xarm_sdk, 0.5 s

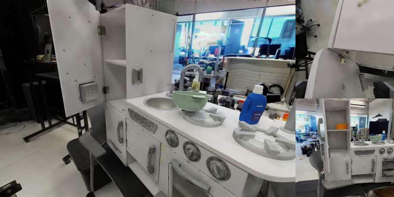R 704 377 665, 30 27 -92, -8 -95 -30, 77. Camera 245 -278 484, 77 55 -32, 59 -81 3
arm.set_servo_cartesian([703.5, 377.2, 665.3, -161.6, -15.0, -9.8])
arm.set_gripper_position(844)

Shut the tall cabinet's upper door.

arm.set_servo_cartesian([704.7, 326.9, 671.9, -169.2, -16.6, 5.5])
arm.set_gripper_position(850)
